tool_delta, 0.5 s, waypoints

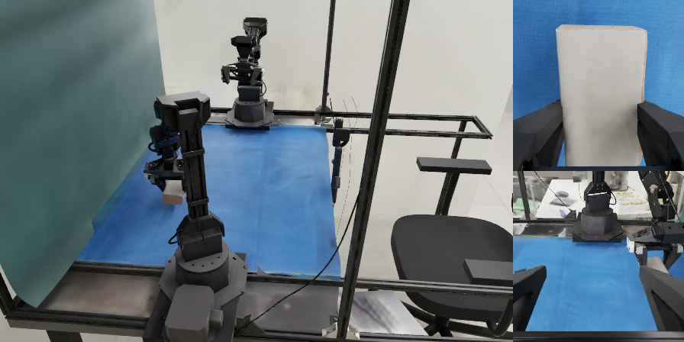R -58 481 1363, -10 4 -99, -99 -3 10, 73. L -250 714 1051, -1 98 21, 100 1 -3, 46. Camera 775, 0 52 85, 100 0 0

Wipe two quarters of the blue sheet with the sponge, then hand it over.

R500500500500500500500 L434427528496500509480
